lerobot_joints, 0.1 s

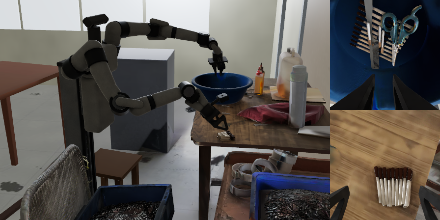R joints -34 13 -30 -92 33 61 -1, 603 -1 63, 56 41 -72, 59 -81 0, 89. L joints -70 64 -61 -65 -7 17 -76, 473 528 153, 3 20 -98, -91 -39 -11, 23. Camera 891 -1605 719, -31 89 -34, 94 33 0
{"right_j1.pos": -33.9, "right_j2.pos": 12.8, "right_j3.pos": -29.9, "right_j4.pos": -91.8, "right_j5.pos": 33.3, "right_j6.pos": 60.7, "right_j7.pos": -1.2, "right_grip.pos": 99, "left_j1.pos": -70.3, "left_j2.pos": 63.5, "left_j3.pos": -61.0, "left_j4.pos": -64.6, "left_j5.pos": -7.2, "left_j6.pos": 16.5, "left_j7.pos": -76.4, "left_grip.pos": 26}

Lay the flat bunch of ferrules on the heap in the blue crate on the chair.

{"right_j1.pos": -34.4, "right_j2.pos": 12.0, "right_j3.pos": -30.4, "right_j4.pos": -87.7, "right_j5.pos": 31.0, "right_j6.pos": 57.5, "right_j7.pos": -3.7, "right_grip.pos": 99, "left_j1.pos": -70.3, "left_j2.pos": 63.5, "left_j3.pos": -61.0, "left_j4.pos": -64.6, "left_j5.pos": -7.2, "left_j6.pos": 16.5, "left_j7.pos": -76.4, "left_grip.pos": 26}
